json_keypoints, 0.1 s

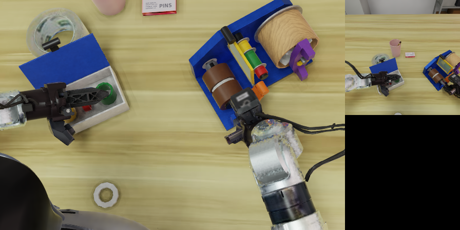R 248 -198 38, 42 25 -87, -51 86 1, 20. L 285 50 90, 32 -85 -42, -34 -52 78, 0. Camera 1 -204 877, 30 15 -94, 6 -99 -14
{"right": {"points": [198.4, -228.3, 142.4, 258.4, -215.2, 37.4, 238.1, -180.9, 37.6]}, "left": {"points": [247.0, 151.8, 140.6, 281.9, 44.8, 98.0, 288.8, 55.1, 82.3]}}

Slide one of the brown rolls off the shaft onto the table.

{"right": {"points": [195.9, -229.0, 142.4, 250.8, -207.4, 37.5, 240.6, -190.2, 37.6]}, "left": {"points": [247.1, 151.9, 140.6, 282.0, 44.7, 98.0, 288.9, 55.1, 82.4]}}
